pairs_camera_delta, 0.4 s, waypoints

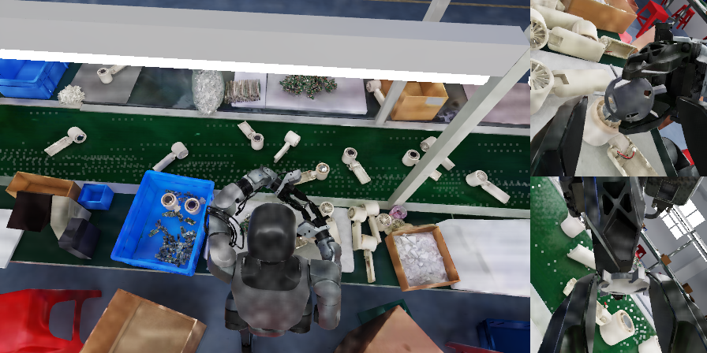R 145 101 1047, -39 -81 43, 60 -58 -54, 31. L 135 97 1047, 81 59 -2, -33 43 -84, 57. Camera 1108, 2 -50 -87

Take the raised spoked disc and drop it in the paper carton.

R: position x=+8 y=+7 z=-3 rotation rx=-1.0 ry=-0.1 rz=+0.4 grip=-31 | L: position x=+0 y=+1 z=+2 rotation rx=+1.8 ry=-1.4 rz=+0.5 grip=+1
